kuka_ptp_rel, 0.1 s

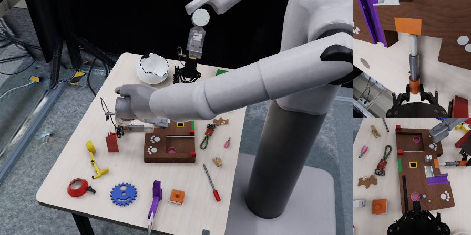R joints 46 50 -81 -86 15 4 42, 373 -129 98, 6 58 -81, 98 13 16, 0. L joints -62 10 110 -32 33 -22 -10, 580 58 26, 38 -40 -83, -20 84 -50, 22. Camera 167 853 984, 17 -67 -72, -97 -24 0

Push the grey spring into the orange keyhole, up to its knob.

R: PTP_REL {A1 0.99, A2 -2.98, A3 -0.84, A4 3.73, A5 -1.55, A6 -3.66, A7 1.63}
R: GRIP(0.5)
L: GRIP(0.0)
